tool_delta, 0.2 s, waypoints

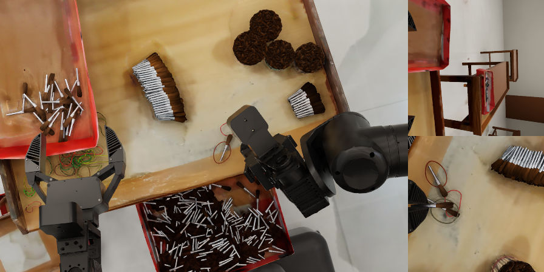R 103 1016 30, -22 94 26, 77 0 64, 3. L -190 837 58, -12 28 95, 99 2 12, 94. Camera 1062, 1 100 5, 100 -1 0

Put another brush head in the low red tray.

R496493481500500500497
